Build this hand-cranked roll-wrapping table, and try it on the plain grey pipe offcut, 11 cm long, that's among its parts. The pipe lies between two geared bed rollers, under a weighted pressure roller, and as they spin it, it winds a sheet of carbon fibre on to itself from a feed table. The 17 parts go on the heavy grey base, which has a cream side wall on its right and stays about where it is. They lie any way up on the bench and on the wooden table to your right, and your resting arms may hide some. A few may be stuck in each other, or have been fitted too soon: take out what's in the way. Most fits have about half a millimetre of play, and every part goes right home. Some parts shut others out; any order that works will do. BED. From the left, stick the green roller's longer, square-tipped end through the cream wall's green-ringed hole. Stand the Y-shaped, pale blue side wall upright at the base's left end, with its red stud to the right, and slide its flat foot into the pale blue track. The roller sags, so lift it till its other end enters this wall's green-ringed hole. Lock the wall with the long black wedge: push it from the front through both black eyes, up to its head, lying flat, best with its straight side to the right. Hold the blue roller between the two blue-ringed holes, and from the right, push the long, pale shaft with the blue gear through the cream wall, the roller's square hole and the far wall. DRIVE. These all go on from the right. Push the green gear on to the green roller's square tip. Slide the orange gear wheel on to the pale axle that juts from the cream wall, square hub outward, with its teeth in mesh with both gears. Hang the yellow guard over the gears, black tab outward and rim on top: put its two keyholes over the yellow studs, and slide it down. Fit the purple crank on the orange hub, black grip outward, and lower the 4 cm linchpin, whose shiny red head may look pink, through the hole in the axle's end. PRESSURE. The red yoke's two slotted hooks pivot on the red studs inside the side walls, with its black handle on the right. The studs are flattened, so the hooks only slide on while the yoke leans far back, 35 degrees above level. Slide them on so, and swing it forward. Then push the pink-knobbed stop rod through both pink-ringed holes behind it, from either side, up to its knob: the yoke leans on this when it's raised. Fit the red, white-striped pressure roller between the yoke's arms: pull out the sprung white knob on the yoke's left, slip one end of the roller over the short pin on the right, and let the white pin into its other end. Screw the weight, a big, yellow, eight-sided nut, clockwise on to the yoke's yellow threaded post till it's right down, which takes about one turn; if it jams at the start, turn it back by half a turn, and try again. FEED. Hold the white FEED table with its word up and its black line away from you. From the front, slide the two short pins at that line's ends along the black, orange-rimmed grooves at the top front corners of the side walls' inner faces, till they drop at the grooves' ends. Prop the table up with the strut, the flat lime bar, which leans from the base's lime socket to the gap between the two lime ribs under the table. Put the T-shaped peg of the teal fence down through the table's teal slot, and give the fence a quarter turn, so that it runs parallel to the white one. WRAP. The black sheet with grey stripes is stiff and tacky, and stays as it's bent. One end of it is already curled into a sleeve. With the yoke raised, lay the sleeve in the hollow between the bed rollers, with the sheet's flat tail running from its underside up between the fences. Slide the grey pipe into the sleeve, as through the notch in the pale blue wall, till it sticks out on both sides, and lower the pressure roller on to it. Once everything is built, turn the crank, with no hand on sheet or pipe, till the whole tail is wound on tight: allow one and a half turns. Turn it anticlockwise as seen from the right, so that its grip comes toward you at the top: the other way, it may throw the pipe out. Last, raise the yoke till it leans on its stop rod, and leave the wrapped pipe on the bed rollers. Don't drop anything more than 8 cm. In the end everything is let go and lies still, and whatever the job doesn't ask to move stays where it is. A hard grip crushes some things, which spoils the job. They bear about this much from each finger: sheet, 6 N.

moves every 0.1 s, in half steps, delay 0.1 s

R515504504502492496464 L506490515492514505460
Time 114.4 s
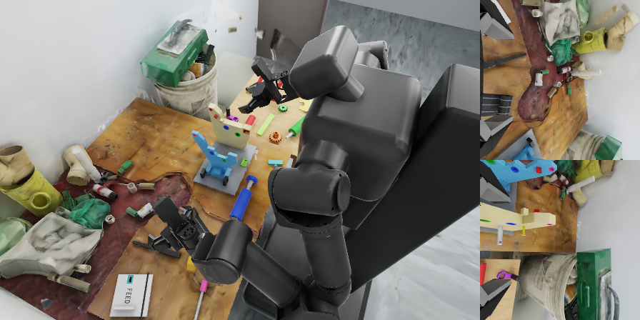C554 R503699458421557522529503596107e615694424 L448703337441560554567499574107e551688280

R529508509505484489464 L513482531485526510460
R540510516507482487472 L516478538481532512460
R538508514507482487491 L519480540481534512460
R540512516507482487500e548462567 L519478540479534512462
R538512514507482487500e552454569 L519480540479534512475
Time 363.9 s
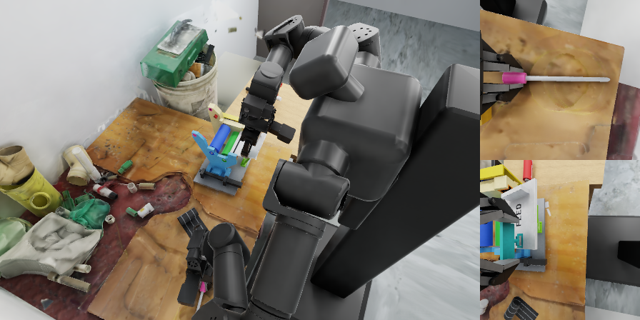C554 R512709407488599505463501407059e554649482 L476751303499597477402503520018e508659259

hold
hold
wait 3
R502502500498498496490
R504506500495498494490
R498508502
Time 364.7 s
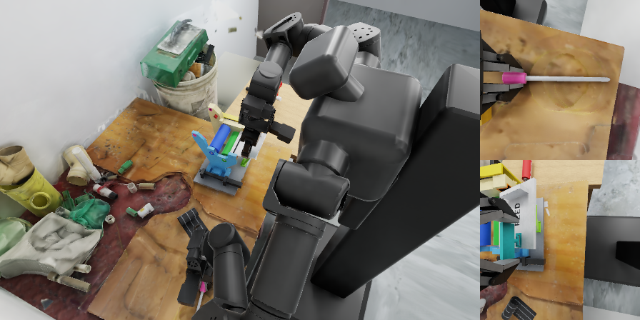C554 R512709406490599504465500406059e553647482 L476751303499597477402503520018e508659259

R500508502e494484503
R500506502e494484503
hold
hold
hold
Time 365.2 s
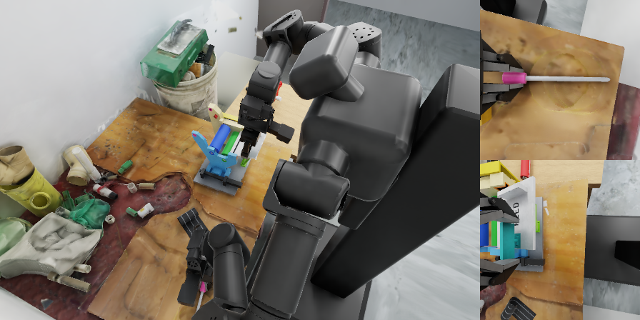C554 R512710407490599504464500407059e553645483 L476751303499597477402503520018e508659259

R502506498
R504510498
R506512499498490502490
R504510500494482503490
R504504504492474503490e512476515
R502504504490468503490e512472515
R502502504490464503490
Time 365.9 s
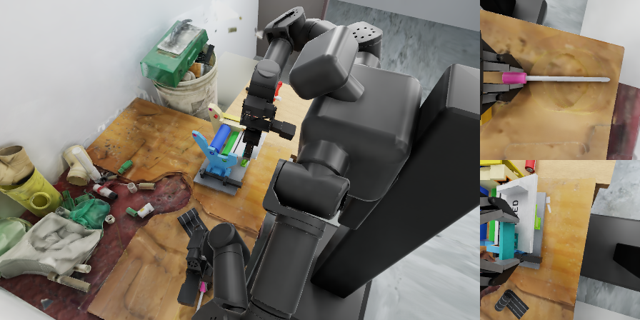C554 R512711407487599497482494402060e554642485 L476751303499597477402503520018e508659259

R502502504488464503490
R500502504488466503490
R496500504490468503460
R495502494486466504471
R495502492484466504472
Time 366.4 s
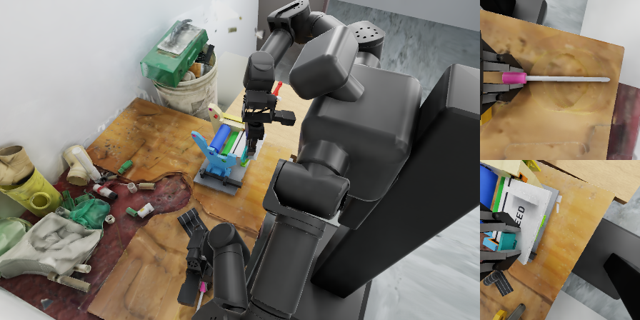C554 R513712409487598484516486402029e556637487 L476751303499597477402503520018e508659259

R497502492484468504472
R499502490486466504473
R499502490486466502490
R494500497488466503481
R493498495488468503483
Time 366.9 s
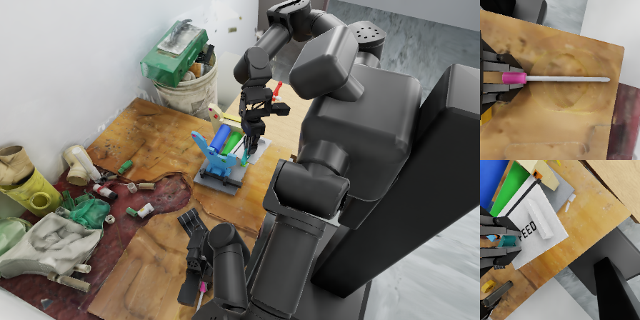C554 R513712409492595470546477414018e555636487 L476751303499597477402503520018e508659259

R493498495488468503483
R495498492486466504484e497518494
R497496492486466504490e500520496
R497496490486468504490
R499496488486466504490
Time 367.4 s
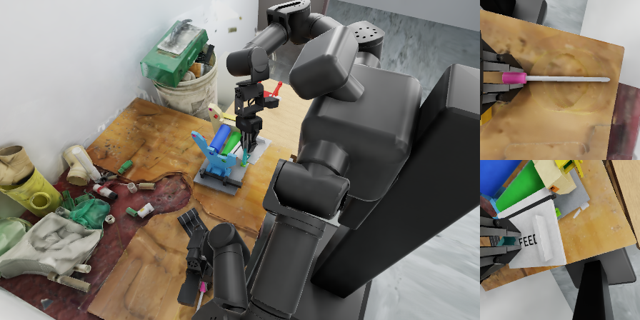C554 R511713410500592460571472435014e555637486 L476751303499597477402503520018e508659259

R499496488486464504490
R501496488486464504490
R503496488484464504490
R505496487484464504490
R507496487490480501490
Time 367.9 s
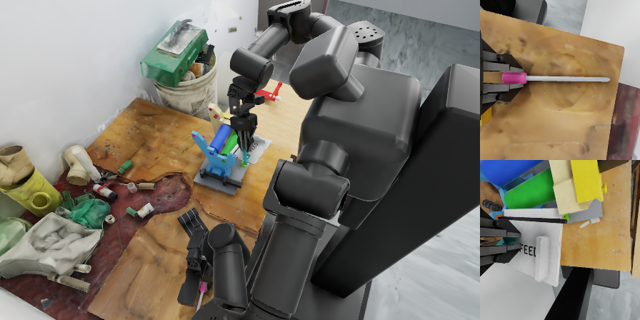C554 R510713411511588453588470463012e555637486 L476751303499597477402503520018e508659259

R508496485494494499490
R508496485
R508496485
R508496485
R508496485
R508496485
R508496485
R508496485
R508496485
R508496485
R508496485
R508496485
R508496485 L500500500500500500514
R508496485 L500500500500500500512
R508496485 L500500500500500500509
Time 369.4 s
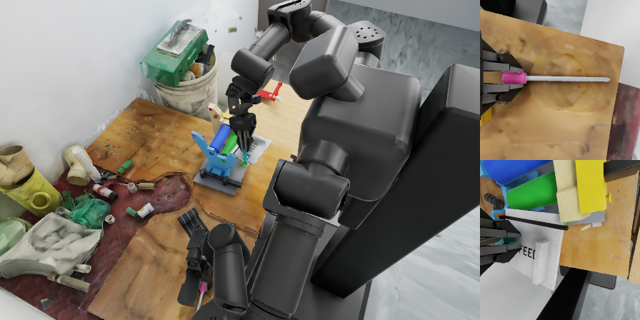C554 R510713411511587453589470465011e555636487 L476751303499597477402503520027e508658259

R508496485
R508496485
R508496485
R508496485
R508496485
R508496485
R508496485
R508496485
R508496485
R508496485
R508496485
R508496485
R508496485
R508496485
R508496485
R508496485
R508496485
R508496485 L501462508
R508496485 L500422518
R508496485 L483412542511512507500
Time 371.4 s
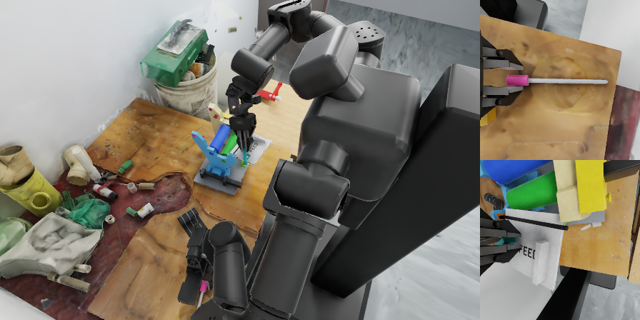C554 R510713411511587453589470465011e555636487 L477744304500597477402504519028e507655259

R508496485 L475424561519520512500
R508496485 L470432570524524515500
R508496485 L468438574526528515500
R508496485 L474442571526526515500
R508496485 L480448571526526515500
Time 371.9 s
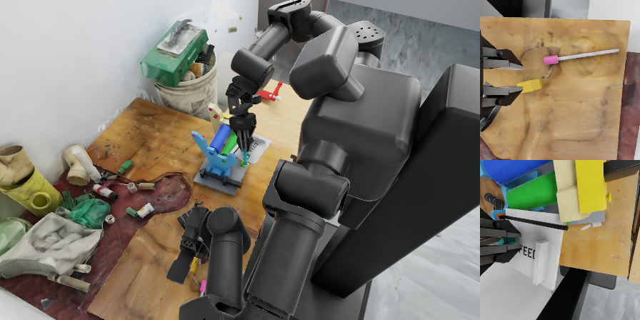C554 R510713411511587453589470465011e555636487 L470727322485599500409486538028e503645256

R506496485 L494458571526524515500
R506496485 L502466568526522515500e501470492
R508496485 L507480542515514508500e505486493
R508496485 L516490538515514506500
R506496485 L523488558523518511500
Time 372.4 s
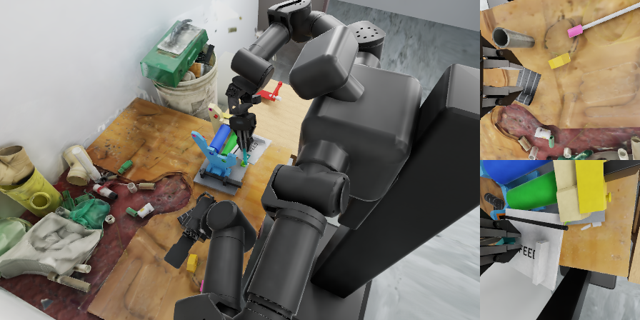C554 R510713411511587453589470465011e555636487 L470720337476594523419467548028e503638254

R506496485 L519490542517514508500
R508496485 L527496539517512506500
R508496485 L530494555523516511500e529526489
R506496485 L533498541517512506500e539540486
R506496485 L538504534519510504500
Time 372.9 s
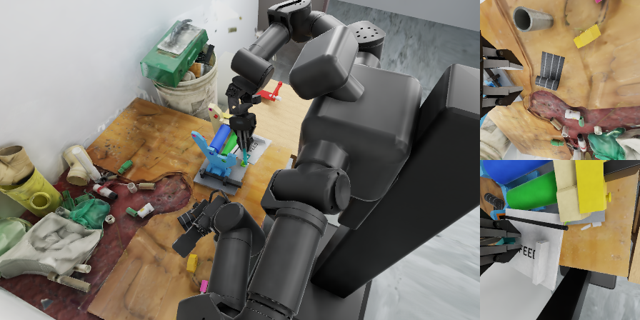C554 R510713411511587453589470465011e555636487 L476718350472586543429452551028e506638253

R508496485 L538496554527518511500
R508496485 L545496539529522511500e548502479
R506496485 L542496519527522511500e587510466
R506496485 L538496502528522513500e611506463
R508496485 L537498490525520511500
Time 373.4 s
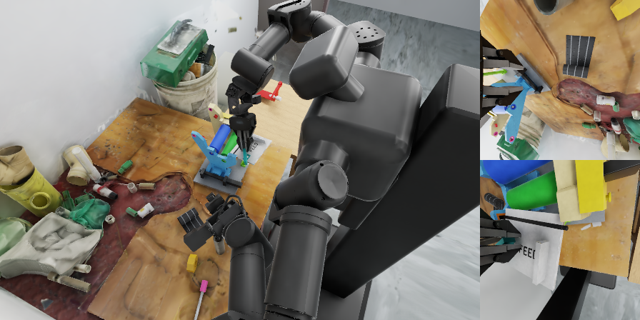C554 R510713411511587453589470465011e555636487 L486715360474567570446430547028e517641249

R508496485 L534496498528518513500
R506496485 L537496506528518513500
R506496485 L547500523525518511500
R508496485 L553504538523516509500
R508496485 L546504537519514506500
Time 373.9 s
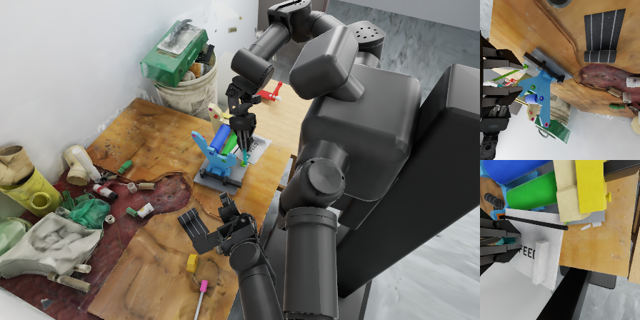C554 R510713411511587453589470465011e555636487 L496713365480544588462414534028e526642247

R506496485 L544504537517514506500
R506496485 L548502547519514508500e523562511
R506496485 L546500549521514508500e552574512
R506496485 L542498550523510507500
R506496485 L542498548523510507500
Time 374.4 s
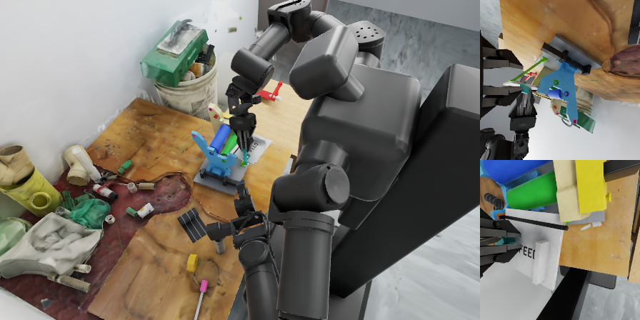C554 R510713411511587453589470465011e555636487 L508713376489526596472407522028e526653251

R506496485 L541500546521510506500
R506496485 L523502528513506505500
R506496485 L519500522510506503500
R506496485 L521498524511506505500
R506496485 L521500524511506505500
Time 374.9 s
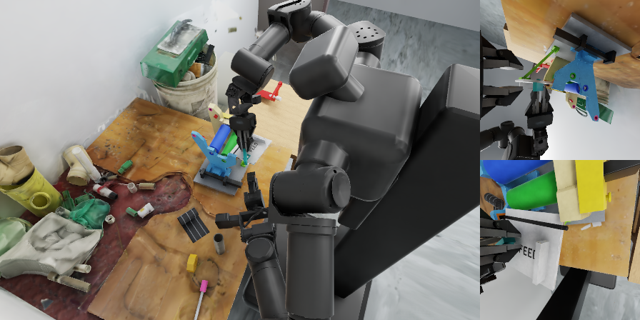C554 R510713411511587453589470465011e555636487 L516713384495513599478403512028e533665255

R506496485 L516500518508504503500
R506496485 L512500515506504501500
R506496485 L511498513504504502500
R506496485 L509500509504502502500
R506496485 L509500509504502502500
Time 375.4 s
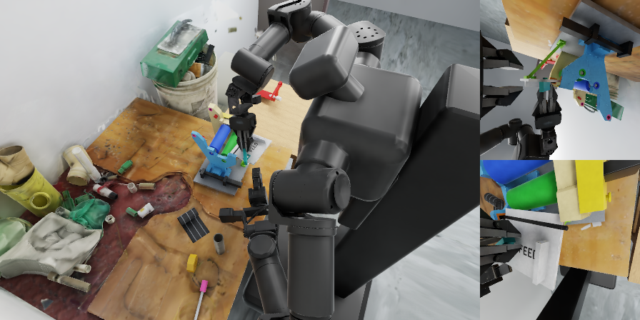C554 R510713411511587453589470465011e555636487 L520713388498508600480402507028e535669258

R506496485 L509500509504502502500
R506496485 L507498509504502502500
R506496485 L507500507
R506496485 L502500504
R506496485
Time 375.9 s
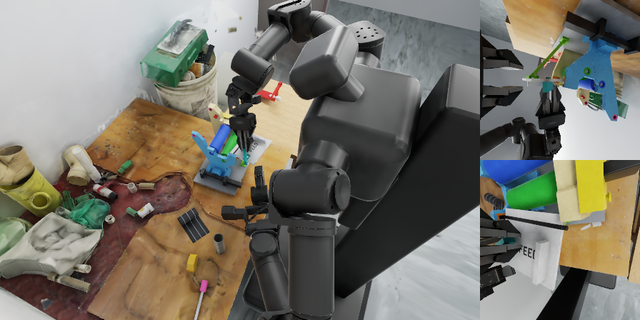C554 R510713411511587453589470465011e555636487 L521713389499505600481402505028e536672260

R506496485
R506496485
R506496485
R506496485
R506496485
R506496485
R506496485
R506496485
R506496485
R506496485
R506496485
R506496485 L500498518502500500491
R506496485 L498498534502500500491
R506496485 L497498527502500500494
R506496485 L496498523
R506496485 L499502526
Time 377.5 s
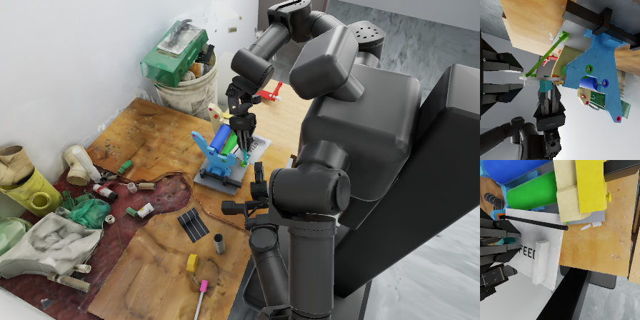C554 R510713411511587453589470465011e555636487 L521713395500504600481402504020e537676263

R506496485 L500500522
R506496485 L500500518
R506496485 L500502516
R506496485 L500500516
R506496485 L499502512
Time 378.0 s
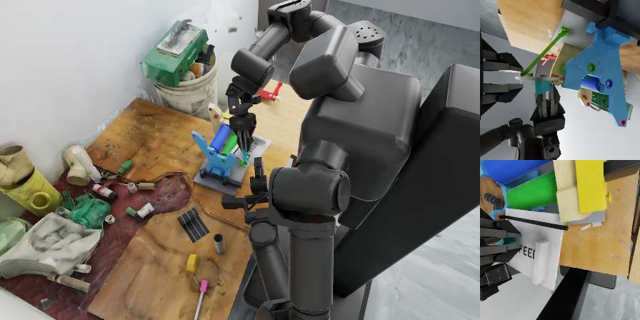C554 R510713411511587453589470465011e555636487 L521713400500504600481402504020e538679267

R506496485 L499500508
R506496485 L499502508
R506496485 L501502510
R506496485 L501500512
R506496485 L501500508
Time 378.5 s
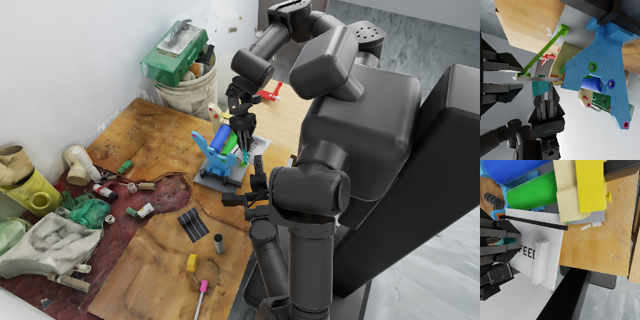C554 R510713411511587453589470465011e555636487 L521713402500504600481402504020e538681268

R506496485
R506496485
R506496485
R506496485
R506496485
R506496485
R506496485
R506496485
R506496485
R506496485
R506496485
R506496485
R506496485 L498500498
R506496485 L498500496
R506496485 L498500496
R506496485 L498500496
R506496485
R506496485
R506496485
R506496485 L500500498500500500481
R506496485 L500500500500500500481
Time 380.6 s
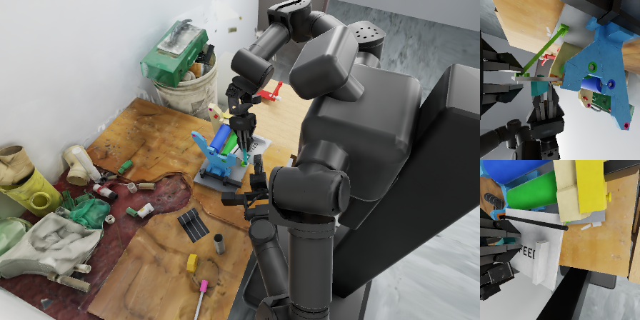C554 R510713411511587453589470465011e555636487 L521713402500504600481402504011e538681269

R506496485 L500500500500500500490
R506496485 L500500500500500500495
R506496485 L500500500500500500495
R506496485 L500500500500500500495
R506496485
R506496485
R506496485
R506496485
R506496485
R506496485
R506496485
R506496485
R506496485
R506496485
R506496485
R506496485
R506496485
R505496491
R504498496
R502498498
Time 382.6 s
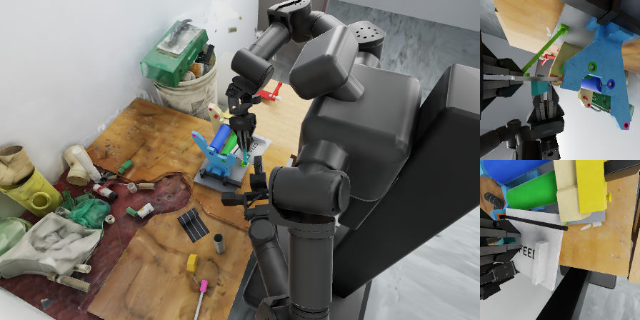C554 R510713411512587452589469466011e555636487 L521713402500504600481402504006e538681269

hold
hold
R502498498500498500516
R502498498500498500516
R502500498500500500513
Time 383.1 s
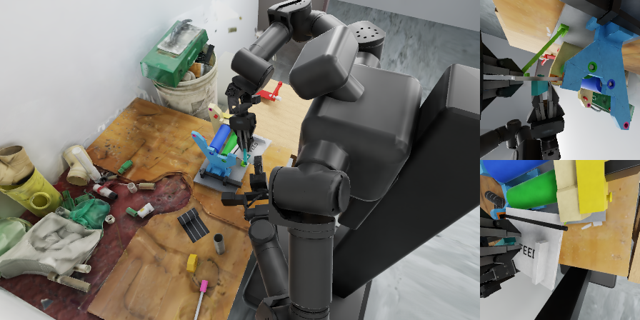C554 R510713411513586451589468467023e556636487 L521713402500504600481402504006e538681269

hold
hold
R500500500
hold
hold
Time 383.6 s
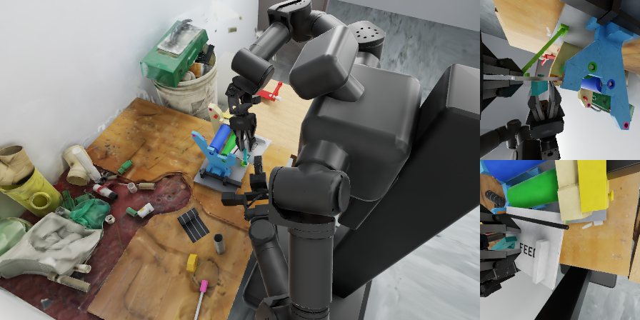C554 R511712411512587451589469467026e555635487 L521713402500504600481402504006e538681269

hold
R500476500498494500500
R498450498498490500500
R490456501500480504500
R488474499501470506500
R492488497499464506500
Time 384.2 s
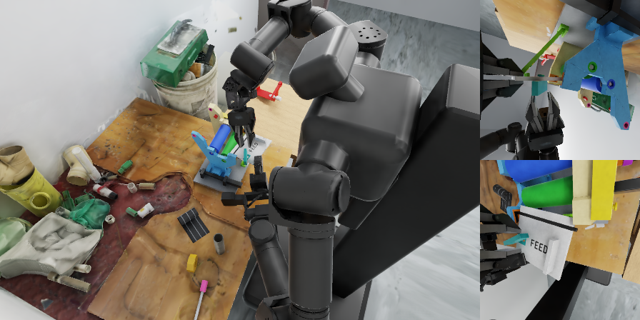C554 R510705410518586453593470481026e553631486 L521713402500504600481402504006e538681269

R492492499498464504500
R492494501500466504500
R490492501500468504500
R490492501498466504500
R490492501498466504500
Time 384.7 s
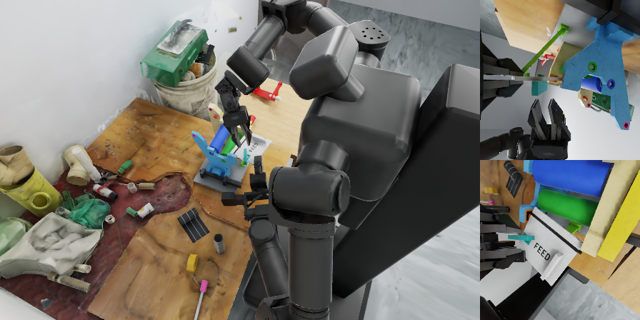C554 R508703409529587459596474513026e549627484 L521713402500504600481402504006e538681269

R490492501498466504500
R490492501498466504500
R492496501500482502500
R496500502
hold
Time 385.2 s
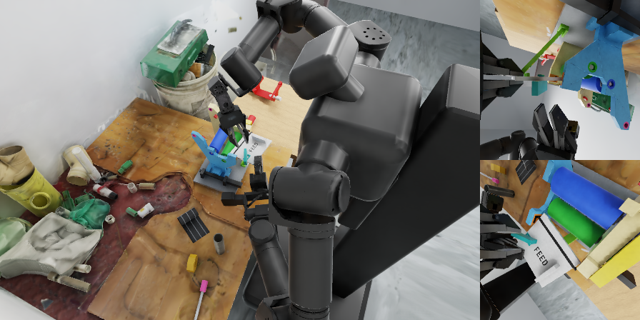C554 R506702409535587465591476533026e545625482 L521713402500504600481402504006e538681269

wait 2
L500500502500498500495
L498500502502496500495
L498500504502492500495
L499498506500492498495
L499498506500492498495
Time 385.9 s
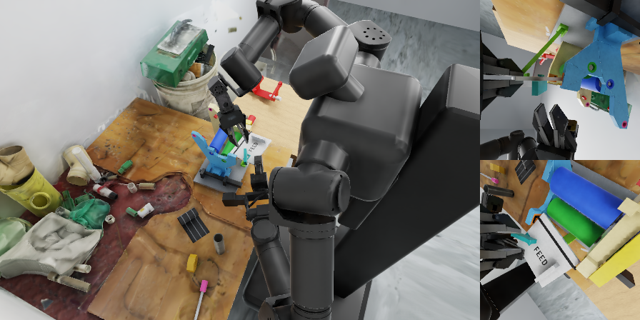C554 R506702409535587465592476532026e545625482 L521713403496504600480402503006e540681269

L498498504500494498495
L498498504498494498495
L499496506498492498495
L498498504
L500498504
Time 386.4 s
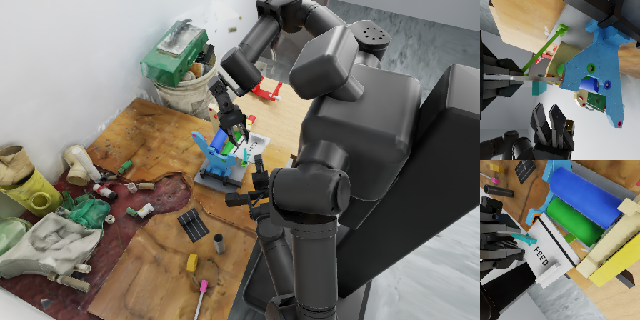C554 R506702409535587465592476532026e545625482 L521713403491505600478402503006e543682270

hold
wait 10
L498498502500502500495
L498500500500502502495
L500502498498502504495
L500504496498502504495
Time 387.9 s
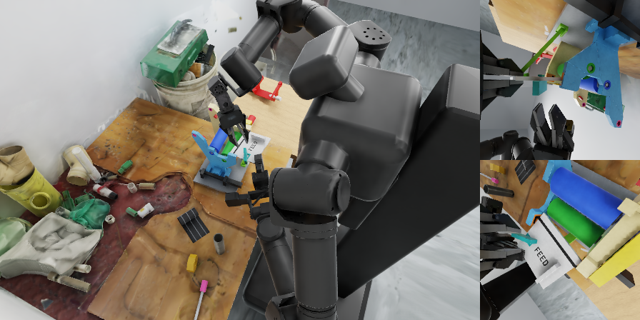C554 R506702409535587465592476532026e545625482 L521713403492505600479402503006e543682270

L500502496
L500502498496502502495
L498502500494500501495
L498500500496498500495
L500502502496494498495
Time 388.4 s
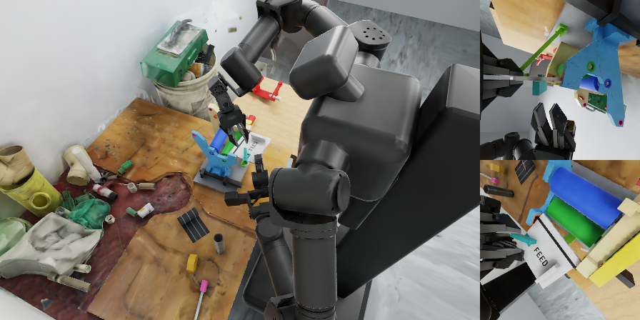C554 R506702409535587465592476532026e545625482 L521712403493506600480402505006e543681269

L498502504496494498495
L498502504498494496495
L498500504498494498495
L498500504
hold
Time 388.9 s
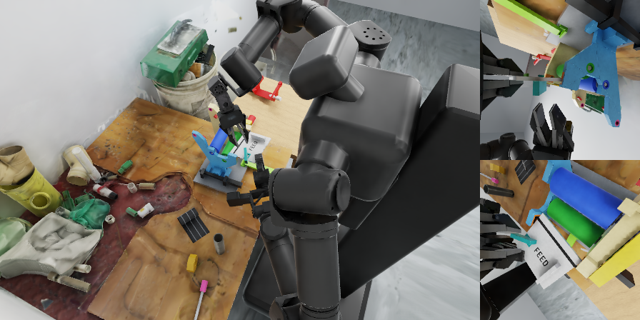C554 R506702409535587465592476532026e545625482 L521712404489508599478403505006e545682270

hold
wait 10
L498504500500500504495
L500508498503502508495
L500510498505502509495
L502512498505502509495
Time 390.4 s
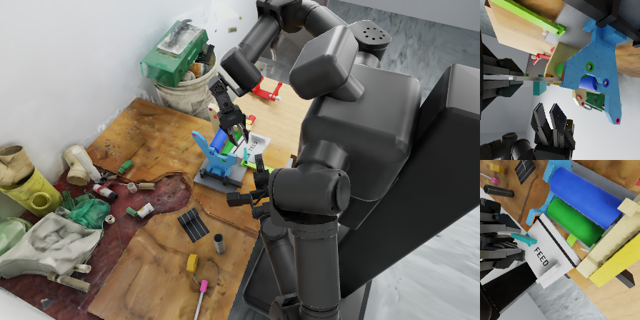C554 R506702409535587465592476532026e545625482 L521713403490505599483402503006e545682270

L502514498505502509495
L502514500505500511495
L500514502505498511495
L500514502505498509495
L500510504503496508495
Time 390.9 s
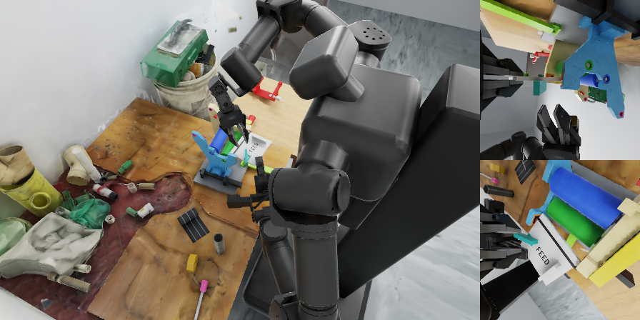C554 R506702409535587465592476532026e545625482 L521716403490498599492400497006e545683272

L500508504501496506495
L501506506500494502495
L501504506500492500495
L501502506500492500495
L501502506498492500495
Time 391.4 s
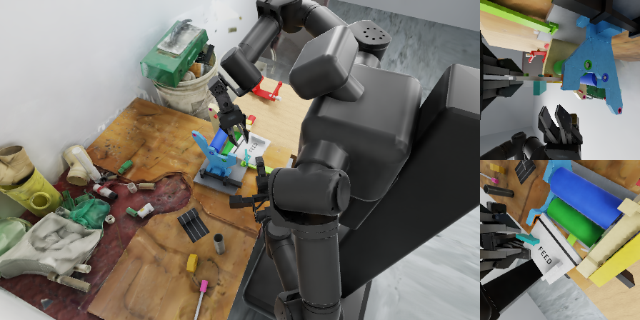C554 R506702409535587465592476532026e545625482 L521717404485496599495400495006e548684273

L500502504
hold
hold
hold
L500496500494500505495
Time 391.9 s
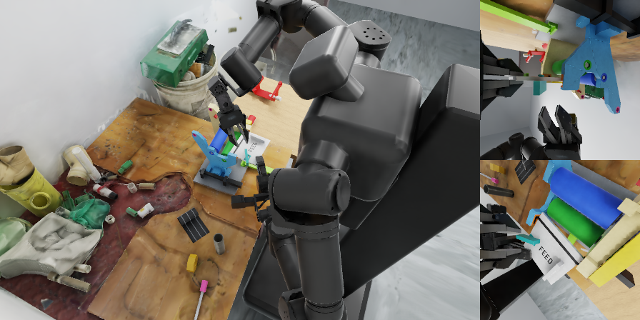C554 R506702409535587465592476532026e545625482 L521717405483496598496400496006e550684274

L500492500491500509495
L500494500493496507495
L498496502496494502495
L499498506500492498495
L499500508502490500495
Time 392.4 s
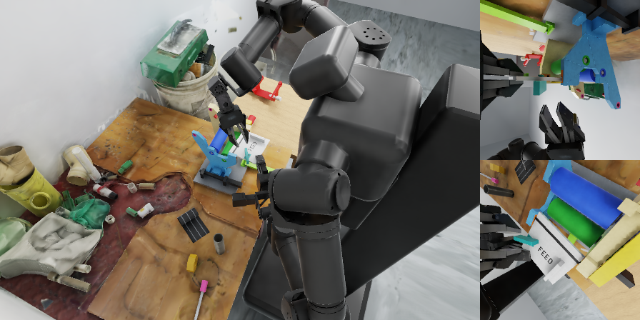C554 R506702409535587465592476532026e545625482 L521716405479501598500400500006e552684274

L499500508502490500495
L501500508500490498495
L499498508500490498495
L499498508502490496495
L499500506
